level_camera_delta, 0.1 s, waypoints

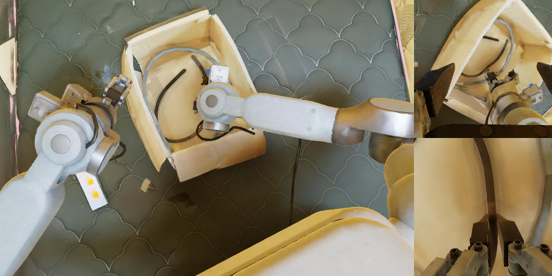R 2 1295 317, -8 98 19, 99 10 -12, 10. L -175 948 249, 8 90 43, 45 -42 79, 84. Camera 1332, 0 98 18, 100 0 0

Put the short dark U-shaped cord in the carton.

R500497502500500500536 L500501500500500500499
